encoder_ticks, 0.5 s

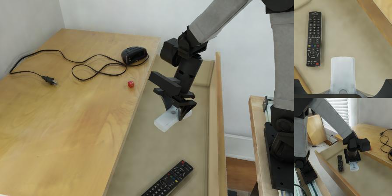R joints -33 111 56 -33 -27 -90, 282 -138 -55, 27 36 -89, 84 -53 4, 47. Camera 224 441 476, 20 -75 -63, -97 -25 0
1676,3310,2681,1673,1745,1019,47

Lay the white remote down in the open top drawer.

1672,3466,2638,1880,1741,1009,1
